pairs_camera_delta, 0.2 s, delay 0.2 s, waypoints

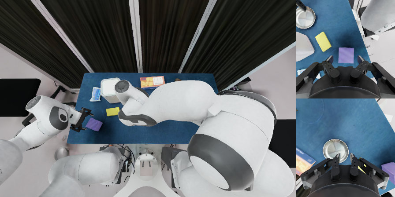R -122 60 810, -1 35 94, -67 70 -27, 36. L -395 157 744, 23 43 87, -34 88 -35, 85. Camera 875, 1 -36 -93

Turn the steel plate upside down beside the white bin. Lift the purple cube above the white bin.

R: position x=-18 y=+7 z=+23 rotation rx=+0.0 ry=+0.2 rz=+0.2 grip=+1 | L: position x=-4 y=+7 z=+12 rotation rx=-0.1 ry=+0.5 rz=+0.4
